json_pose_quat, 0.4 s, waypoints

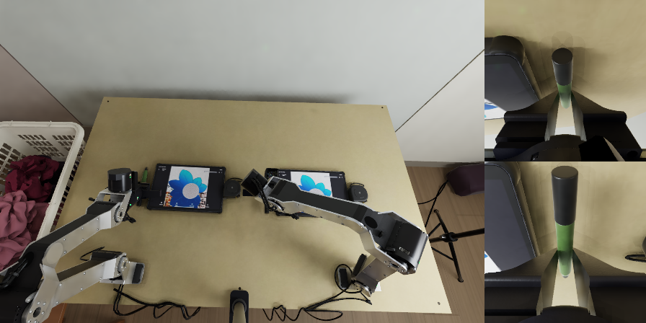R 268 -81 27, 46 0 -89, 1 100 0, 14. L 279 353 14, 61 8 -79, 0 100 10, 15. Camera -4 8 792, 44 0 -90, 3 -100 2
{"right": {"position": [0.268, -0.081, 0.027], "rotation": [0.235, 0.006, 0.972, 0.001], "gripper": 0.014}, "left": {"position": [0.279, 0.353, 0.014], "rotation": [0.325, 0.014, 0.945, 0.046], "gripper": 0.015}}

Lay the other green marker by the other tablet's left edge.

{"right": {"position": [0.266, -0.082, 0.015], "rotation": [0.234, 0.004, 0.972, -0.002], "gripper": 0.000}, "left": {"rotation": [0.324, 0.015, 0.945, 0.045], "gripper": 0.007}}
